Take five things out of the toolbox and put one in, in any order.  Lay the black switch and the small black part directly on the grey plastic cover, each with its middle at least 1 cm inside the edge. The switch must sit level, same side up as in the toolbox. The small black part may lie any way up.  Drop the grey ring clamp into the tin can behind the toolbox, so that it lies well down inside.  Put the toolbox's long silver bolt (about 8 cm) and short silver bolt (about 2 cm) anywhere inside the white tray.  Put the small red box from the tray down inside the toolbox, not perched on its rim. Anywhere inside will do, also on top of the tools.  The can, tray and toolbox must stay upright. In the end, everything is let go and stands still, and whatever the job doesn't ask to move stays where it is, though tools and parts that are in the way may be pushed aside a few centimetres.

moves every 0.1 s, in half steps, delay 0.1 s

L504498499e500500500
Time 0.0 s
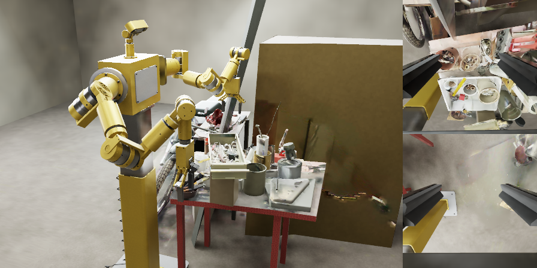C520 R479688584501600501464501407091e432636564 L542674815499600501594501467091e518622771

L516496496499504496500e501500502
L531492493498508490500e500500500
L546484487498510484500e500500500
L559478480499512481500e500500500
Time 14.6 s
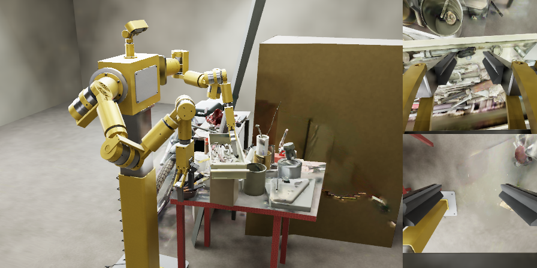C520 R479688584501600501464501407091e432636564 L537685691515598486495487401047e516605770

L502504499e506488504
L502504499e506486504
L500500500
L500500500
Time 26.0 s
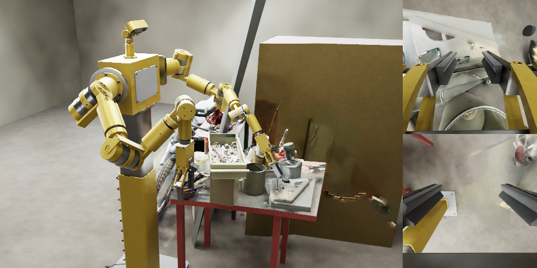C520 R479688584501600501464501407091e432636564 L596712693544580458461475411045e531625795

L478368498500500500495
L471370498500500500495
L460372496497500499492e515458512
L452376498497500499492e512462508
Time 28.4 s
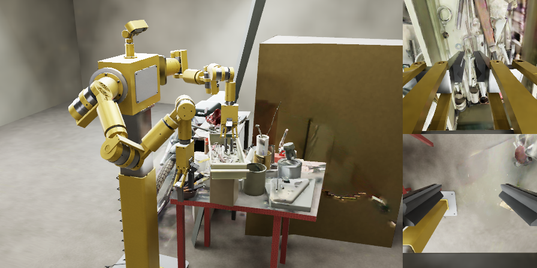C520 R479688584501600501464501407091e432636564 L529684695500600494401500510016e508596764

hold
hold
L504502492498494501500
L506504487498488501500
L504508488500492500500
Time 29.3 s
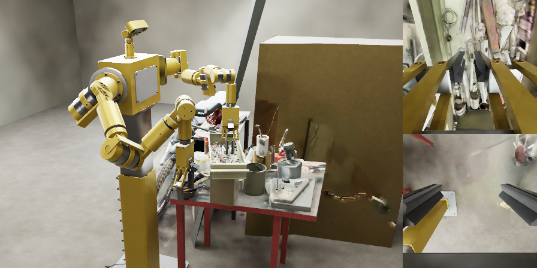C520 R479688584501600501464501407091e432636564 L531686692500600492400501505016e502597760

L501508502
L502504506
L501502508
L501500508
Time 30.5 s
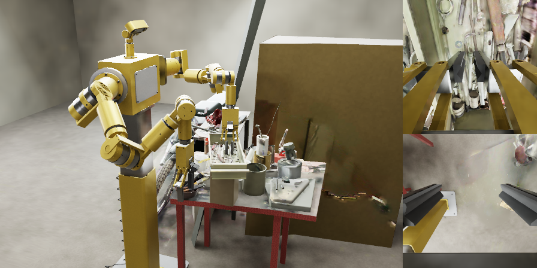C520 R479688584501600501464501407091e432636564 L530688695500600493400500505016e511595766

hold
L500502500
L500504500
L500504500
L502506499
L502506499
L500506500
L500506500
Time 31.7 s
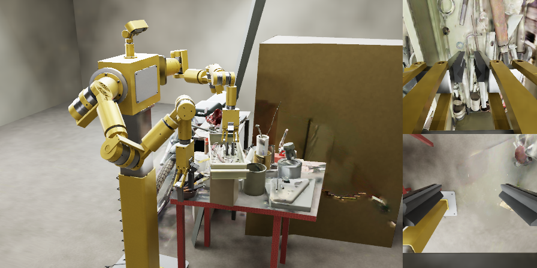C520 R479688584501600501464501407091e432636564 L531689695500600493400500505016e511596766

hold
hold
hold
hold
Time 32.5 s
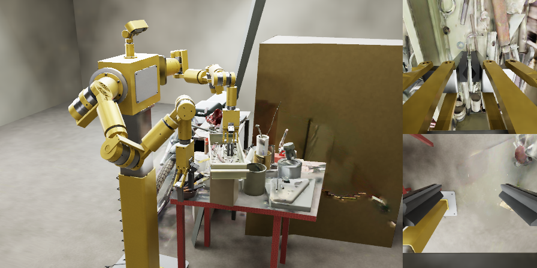C520 R479688584501600501464501407091e432636564 L531690695500600493400501505005e511596766

hold
hold
hold
hold
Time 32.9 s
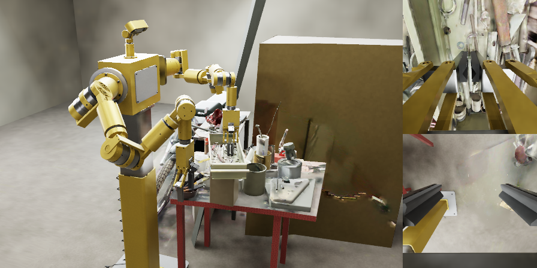C520 R479688584501600501464501407091e432636564 L531690695500600493400501505005e511596766

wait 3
L500474500
L500448500
R506480511 L499408498
R512460521e521456494 L497384499
R525428538e542434504 L458408520499498496496
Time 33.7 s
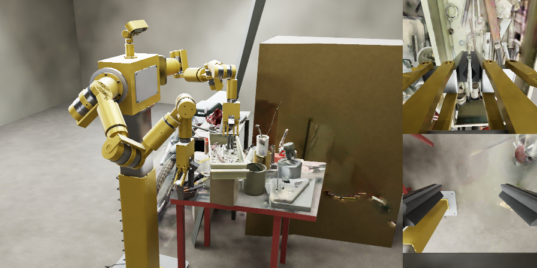C520 R480685586500600501464501407091e435634565 L531678696500600494400500505005e511590766

R529406538 L415444542500498494496
R545404564 L392472572502504493496e585454586
R555414584 L390486577502504493496
R564440602500490494491e566436563 L391502573502504493496
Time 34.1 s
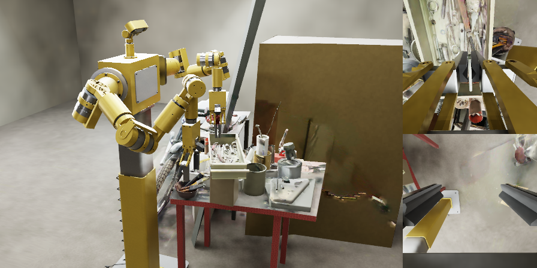C520 R486669595500600501463501407091e446622571 L513669705503600495400503503005e519580775

R567462612499484492491e552444560 L392508570504504492496
R563480607497482493485 L407540567502504489496
R565492610497482493491 L425570562499502485496e496528484
R564500615499482492487 L465602549499504479496e498556477
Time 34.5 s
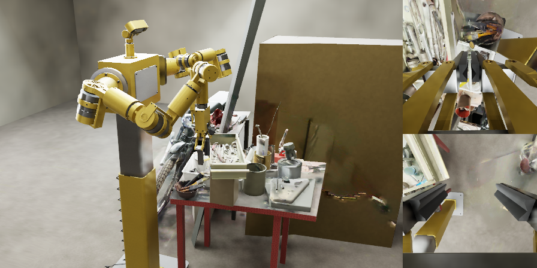C520 R499663617505600500472501404077e458613585 L493674719510599495401510502005e521578778

R563500617499484492492e533470577 L495624532496504478496
R562502616498484494487e530464581 L510634528497502480496
R562500609498484494492 L519634527499502479496
R562500614497484493487 L526632524498500477496e480610475
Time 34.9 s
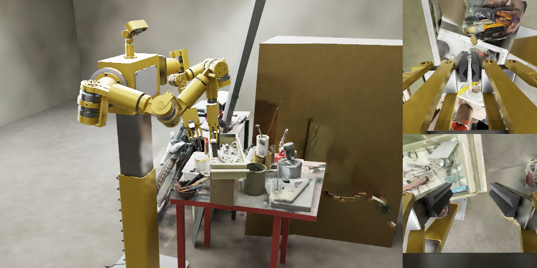C520 R513663639510600500483501401061e465607602 L493698724526596492404527501005e519592773

R560500616497484493492 L527632522497500475496e475626479
R558502617497482493484 L532626518501500485496
R560504614499480492489 L545614511503500490496
R553534596499488496493 L555586503501498491496
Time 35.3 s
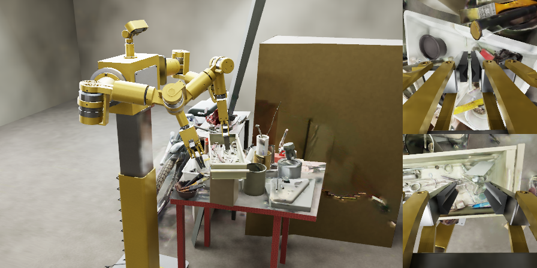C520 R529665664517599500497500400040e468601624 L502726726541591489409541501005e515614770

R543564576 L546568504501498491496e501564521
R526576548 L534548500e503554520
R514574527 L519542506
R509556512 L519532499
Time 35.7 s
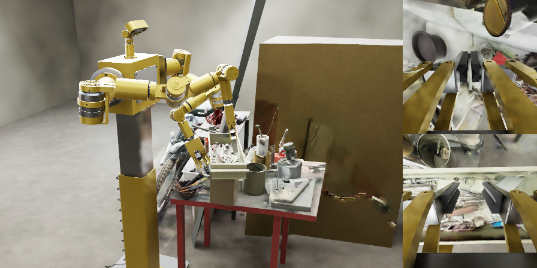C520 R536676675518598499499499400040e467599637 L509736726544589490411545500005e515623773

R503542507e498520507 L519530499
R502520506 L511518500499500498514
R497508503 L503506501499500498512
Re502506493 L498500501500500500509
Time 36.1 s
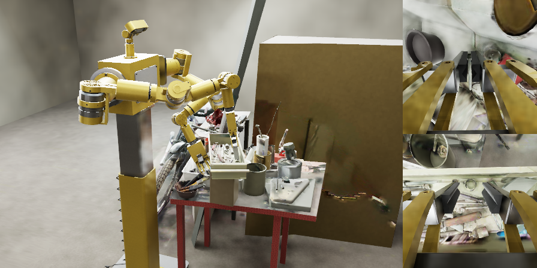C520 R537683675517599499498499400040e466602639 L511741726545589490411545500010e515626774

hold
hold
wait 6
R506512500502504499500 L490478502
R510524498501510497500 L479456506
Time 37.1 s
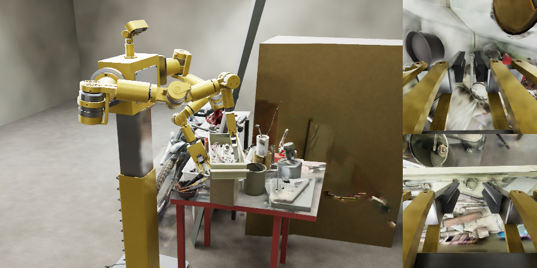C520 R537684676517599499498500400040e466603639 L511741726545589490411545500015e515625774

R504526499500508500500 L469448503496486506500
R500522500 L462450501492472512500
R500512500 L465466498485456518506e514514520
R501504502 L467482497481446524506e521530535
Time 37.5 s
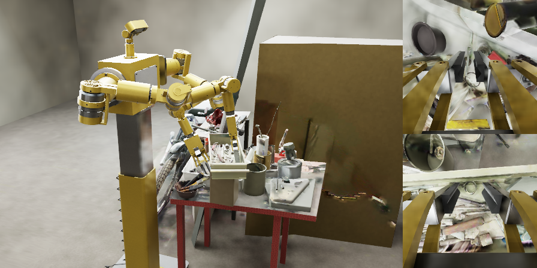C520 R539688675517598499494500400040e466604640 L503730726539592492409537480016e517623775

L470498505481440529509
L474500505483440528506
L474508512482440526515
L473512512482440526513
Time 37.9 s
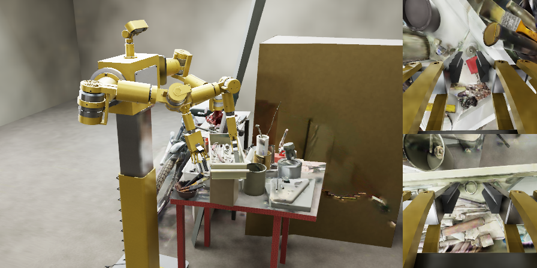C520 R539689675517598499494500400040e466604640 L499729727526596494421517442025e521628781

L473520519484448525521
L476522522485452523514e510562567
L482520520489464517514e504556556
L483518517494474513507
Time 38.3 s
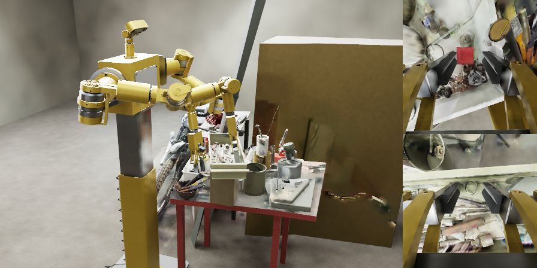C520 R539689675517598499494500400040e466604640 L494732730512599488447497415046e524637792

L493508509498488505505
L498502505
hold
hold
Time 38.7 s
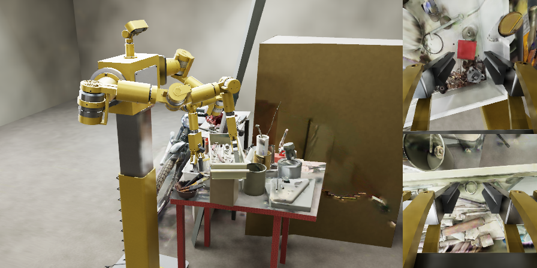C520 R539689675517598499494500400040e466604640 L492734731510599488454493411051e524641796

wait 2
R500502500
R500504500
R500504500
R498506501
R498506501
R499506498
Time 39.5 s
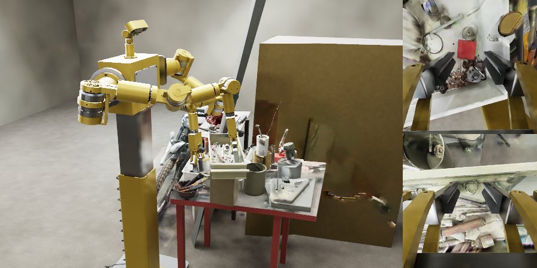C520 R538690675517599499494500400040e466605640 L492734731510599488454493411051e524641796

R500506500
R500506500
R500506500
R499506498
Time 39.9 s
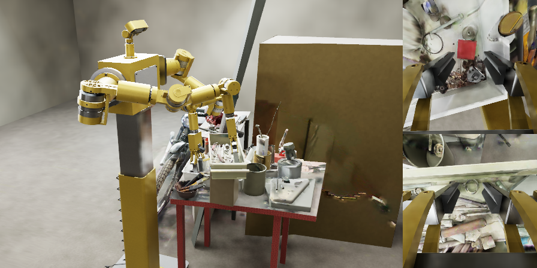C520 R538691676517599499494500400040e466606640 L492734731510599488454493411051e524641796

R500504500
R500506500
R500500500
R500500500
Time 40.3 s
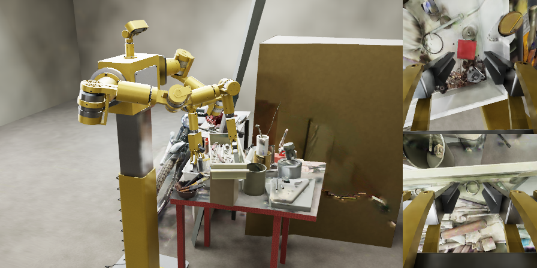C520 R538691676518598499495500400040e466606640 L492734731510599488454493411051e524641796

hold
R500498500
R499498498
hold
R500498500500500500495
R500498500500500500495
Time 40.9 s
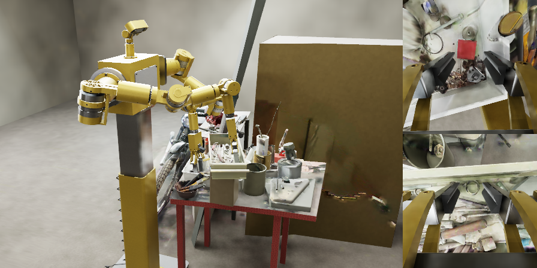C520 R538691676517598499494500400039e466606640 L492734731510599488454493411051e524641796

R500498500500500500492
R500500500500500500492
R500500500500500500492
R500500500500500500492
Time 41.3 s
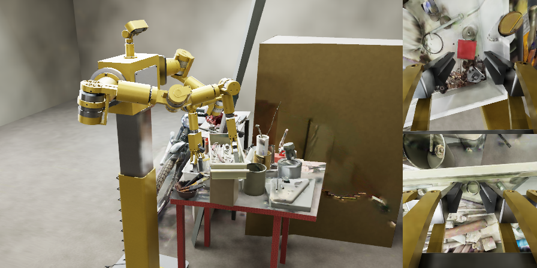C520 R539691676518598499495500400029e466606640 L492734731510599488454493411051e524641796

R500500500500500500492
R500500500500500500492
R500500500500500500492
R500500500500500500492
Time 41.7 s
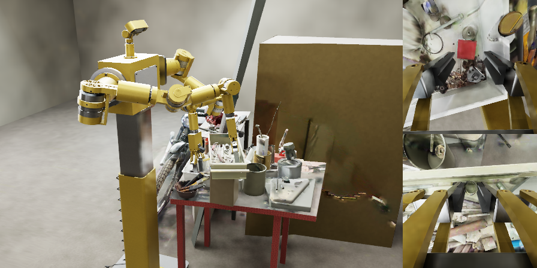C520 R539690676518598499495500400021e466606640 L492734731510599488454493411051e524641796

R500500500500500500495
R498474501500500500495 L508516499502512499500
R498448501500500500506 L515530501503524497500
R503410501 L517532504501516497500
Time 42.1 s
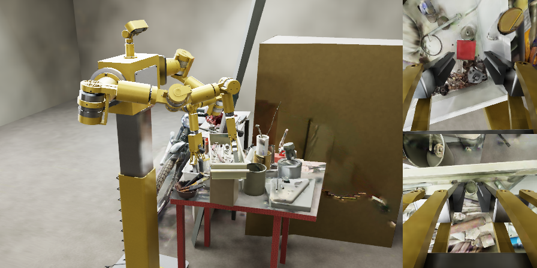C520 R538688675517599499494500400020e466604640 L493736731509599488448494415051e524641797

R503382503 L511528502
R539402537513492484500 L507528502
R573434571527484469500 L504526499
R584490577534480464500 L502516499502500499476
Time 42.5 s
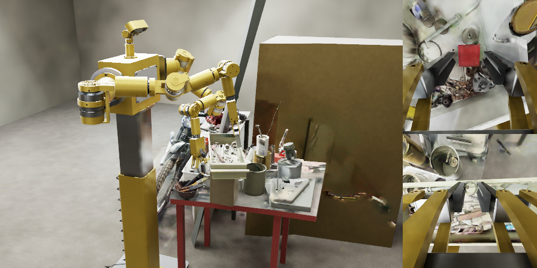C520 R543668682524597506499507400020e466596640 L495741731509599487444495417051e524642799

R585530579537478463500 L500506500502500499476e493512503
R560578563522488479500 L500500500500500500483e493512505
R535612547505498496500 L496502501501500502490
R515602546 L498500501500500500490
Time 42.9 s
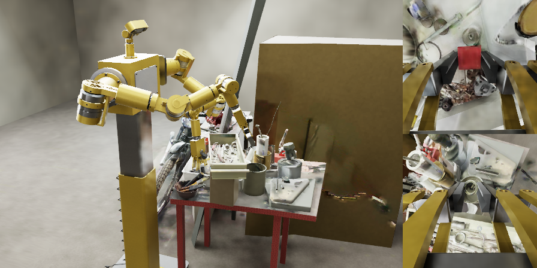C520 R560676696542586528513524404020e466613632 L495743731510599488444495417038e523644799

R506588538 L500500500500500500490
R503562526
R499544520
R500520511
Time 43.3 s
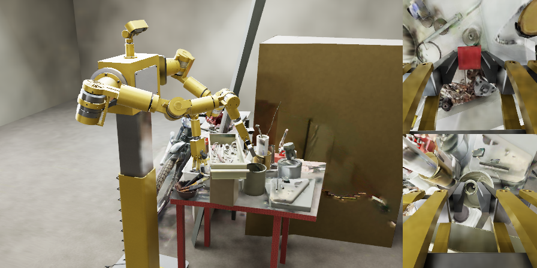C520 R562691702542586528514524404020e465615640 L495743731510599488444495417038e523644799

R498508505
R501500502500500500535
R500500500500500500535
R500500500500500500525
